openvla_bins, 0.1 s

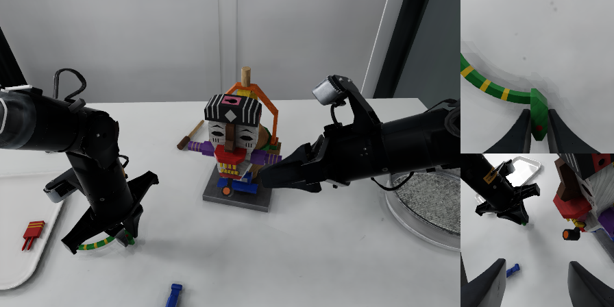R 66 24 413, -81 25 53, 52 -13 84, 47. L -174 136 527, 3 75 66, 58 -55 60, 13. Camera 470, -1 -76 -65

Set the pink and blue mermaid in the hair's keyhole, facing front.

128 128 128 128 128 128 122 128 130 129 128 129 128 0
